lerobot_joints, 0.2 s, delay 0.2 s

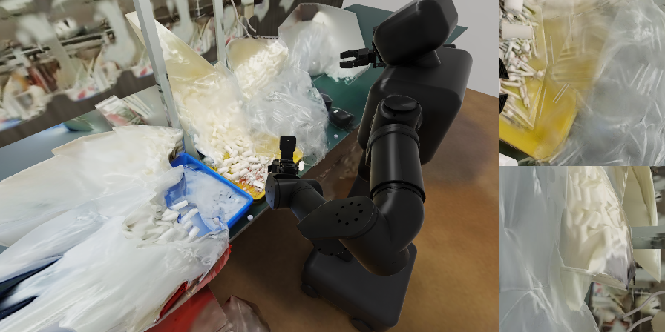R joints 8 -11 -57 -138 -2 54 76, 370 -449 219, 90 34 -27, 35 -94 0, 94. L joints 93 74 54 -140 45 4 -12, 293 186 75, 46 -70 -54, -85 -53 -3, 12. Camera -10 805 765, 41 -56 -72, -81 -59 0
{"right_j1.pos": 8.1, "right_j2.pos": -11.2, "right_j3.pos": -56.7, "right_j4.pos": -138.1, "right_j5.pos": -2.2, "right_j6.pos": 54.2, "right_j7.pos": 76.2, "right_grip.pos": 100, "left_j1.pos": 92.5, "left_j2.pos": 74.3, "left_j3.pos": 53.7, "left_j4.pos": -140.4, "left_j5.pos": 45.0, "left_j6.pos": 4.3, "left_j7.pos": -12.4, "left_grip.pos": 13}

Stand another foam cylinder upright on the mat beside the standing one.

{"right_j1.pos": 8.1, "right_j2.pos": -11.2, "right_j3.pos": -56.7, "right_j4.pos": -138.1, "right_j5.pos": -2.2, "right_j6.pos": 54.2, "right_j7.pos": 76.2, "right_grip.pos": 100, "left_j1.pos": 97.2, "left_j2.pos": 96.0, "left_j3.pos": 22.1, "left_j4.pos": -128.1, "left_j5.pos": 26.2, "left_j6.pos": -37.0, "left_j7.pos": 33.1, "left_grip.pos": 7}
